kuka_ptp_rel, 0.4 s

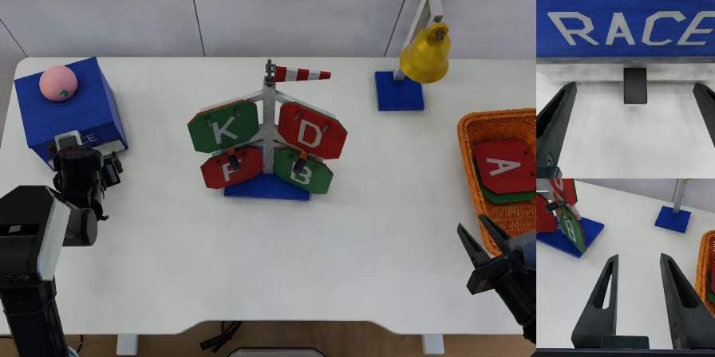R joints -3 62 -20 -24 25 -7, 259 -279 270, 89 36 -27, 38 -93 -1, 34. L joints 0 131 -46 -43 14 -12, 466 374 38, 72 24 -65, 32 -95 0, 95. Camera 39 25 1035, 36 0 -93, -1 -100 0

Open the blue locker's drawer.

R: GRIP(34.3)
L: PTP_REL {A1 0.03, A2 -0.44, A3 -0.14, A4 0.80, A5 -0.11, A6 -0.22}
L: GRIP(56.0)
